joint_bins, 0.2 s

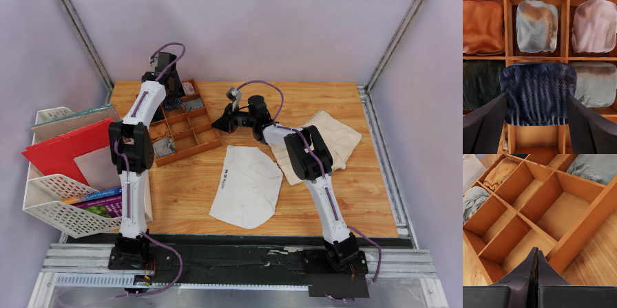R joints 27 144 99 31 -47 16, 490 93 66, 25 95 -17, 85 -30 -44, 0. L joints -7 135 126 -43 -18 -24, 583 269 117, 62 23 -75, 38 -93 3, 57. Camera -173 6 958, 51 2 -86, 2 -100 -1

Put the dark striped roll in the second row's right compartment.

128 128 128 128 128 128 0 116 121 120 128 120 122 137
